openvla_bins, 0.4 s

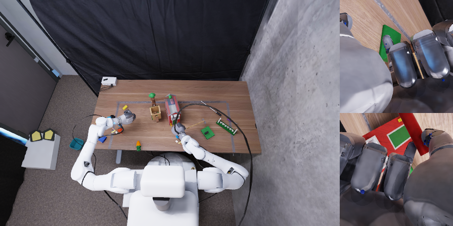R 67 147 1380, 31 14 94, 41 88 -26, 13, tips -52 -152 231, -51 -173 232, -28 -145 135, -6 -146 132, 13 -153 122. L -332 14 1447, -14 -52 84, 97 -23 2, 51, tips -75 137 219, -76 199 220, -37 152 123, -16 154 122, 3 162 113. Camera 1455, -2 -46 -89

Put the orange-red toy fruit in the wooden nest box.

108 120 160 149 141 146 15 128 128 128 128 128 128 128 128 128 128 128 128 128 128 128 128 128 128 128 128 128 143 128 128 128 128 128 128 128 128 128 128 128 128 128 128 128
